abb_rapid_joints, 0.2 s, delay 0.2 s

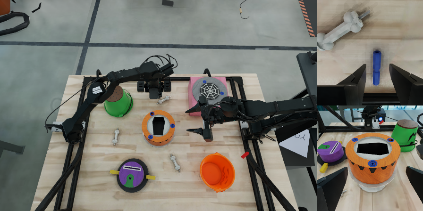R joints -1 58 36 -4 -1 0, 6 -113 225, 2 90 -43, 100 -2 0, 79. L joints 31 141 122 -67 -7 121, 267 41 42, 14 0 -99, 1 100 0, 31. Camera -254 5 919, 44 1 -90, -1 -100 -2
T_ROB_R: MoveAbsJ [-0.7,58.1,36.4,-4.0,-0.6,0.2], vmax, fine, tool0;
T_ROB_R: g_MoveTo 78.7;
T_ROB_L: MoveAbsJ [30.8,140.9,121.9,-66.7,-6.6,120.9], vmax, fine, tool0;
T_ROB_L: g_MoveTo 30.6;

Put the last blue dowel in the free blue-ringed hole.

T_ROB_R: g_MoveTo 79.4;
T_ROB_L: MoveAbsJ [30.6,141.3,117.8,-62.2,-6.6,120.7], vmax, fine, tool0;
T_ROB_L: g_MoveTo 30.0;
